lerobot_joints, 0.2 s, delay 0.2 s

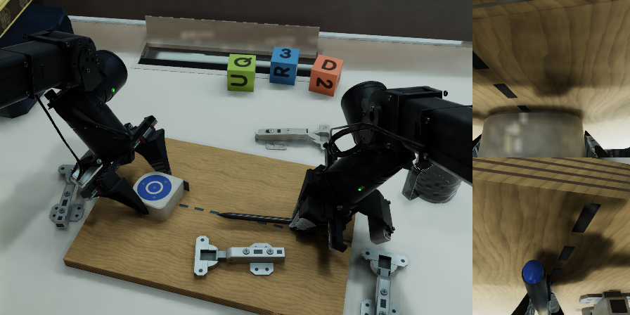R joints 16 122 93 -52 -29 105, 400 -100 35, -3 51 -86, -100 -4 1, 9. L joints -12 136 116 -73 35 -82, 423 114 37, -19 -56 -81, 95 -30 -2, 64. Camera -29 -67 613, 68 9 -73, 13 -99 0
{"right_j1.pos": 15.8, "right_j2.pos": 122.4, "right_j3.pos": 93.3, "right_j4.pos": -51.7, "right_j5.pos": -29.1, "right_j6.pos": 105.3, "right_grip.pos": 11, "left_j1.pos": -11.6, "left_j2.pos": 136.3, "left_j3.pos": 116.4, "left_j4.pos": -72.8, "left_j5.pos": 34.9, "left_j6.pos": -82.4, "left_grip.pos": 73}

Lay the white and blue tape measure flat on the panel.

{"right_j1.pos": 15.9, "right_j2.pos": 122.3, "right_j3.pos": 93.1, "right_j4.pos": -51.6, "right_j5.pos": -28.2, "right_j6.pos": 105.5, "right_grip.pos": 0, "left_j1.pos": -12.0, "left_j2.pos": 136.2, "left_j3.pos": 116.2, "left_j4.pos": -71.8, "left_j5.pos": 34.3, "left_j6.pos": -82.4, "left_grip.pos": 26}
